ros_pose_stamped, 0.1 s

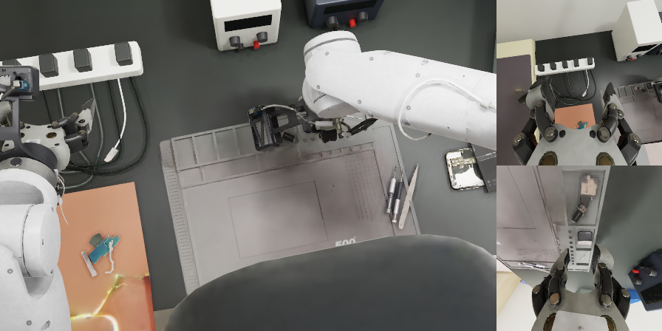R 424 -134 46, -1 0 -100, 100 6 -1, 43. L 452 249 267, 77 -9 -63, -13 -99 -1, 89. Camera 190 26 1078, 17 -3 -99, -16 -99 0
right_pose: {position: {x: 0.4243, y: -0.1344, z: 0.0464}, orientation: {x: -0.684, y: -0.729, z: 0.006, w: 0.004}}
right_gripper: {position: 0.0428}
left_pose: {position: {x: 0.4515, y: 0.2495, z: 0.2671}, orientation: {x: 0.900, y: -0.062, z: 0.430, w: 0.022}}
left_gripper: {position: 0.0889}

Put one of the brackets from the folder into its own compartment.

right_pose: {position: {x: 0.4120, y: -0.1614, z: 0.0634}, orientation: {x: -0.684, y: -0.730, z: 0.006, w: 0.004}}
right_gripper: {position: 0.0447}
left_pose: {position: {x: 0.4347, y: 0.2498, z: 0.2436}, orientation: {x: 0.918, y: -0.065, z: 0.390, w: 0.018}}
left_gripper: {position: 0.0478}
